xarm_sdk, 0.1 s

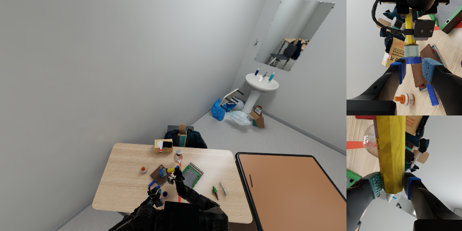R 368 -1 140, 95 5 -32, 28 39 88, 30. L 206 132 176, 84 -45 -29, -45 -31 -84, 25. Camera -75 47 1195, 70 1 -72, 4 -100 2
right.set_servo_cartesian([368.0, -1.3, 140.2, 110.1, 20.5, 100.4])
right.set_gripper_position(266)
left.set_servo_cartesian([205.8, 132.5, 176.1, -109.1, -27.9, -108.9])
left.set_gripper_position(219)

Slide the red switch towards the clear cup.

right.set_servo_cartesian([358.8, -10.2, 125.1, 114.4, 12.4, 96.1])
right.set_gripper_position(0)
left.set_servo_cartesian([208.8, 128.5, 176.1, -108.0, -31.5, -109.4])
left.set_gripper_position(229)
